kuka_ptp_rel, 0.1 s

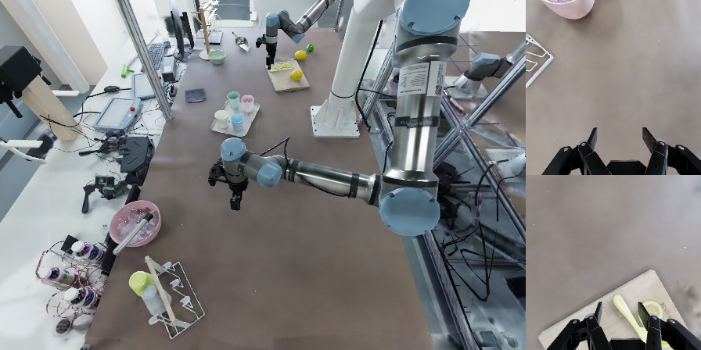R joints 43 -97 107 -63 118 74, 373 -496 61, 0 0 -100, -29 -96 0, 71. L joints -69 -91 -99 -103 -132 -19, 498 635 161, 0 0 -100, -18 -98 0, 87. Camera 400 1125 1028, 1 -58 -82, -100 -2 0

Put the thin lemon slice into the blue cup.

R: PTP_REL {A1 -0.28, A2 -1.36, A3 0.00, A4 1.48, A5 -0.18, A6 3.42}
R: GRIP(70.3)
L: GRIP(87.6)
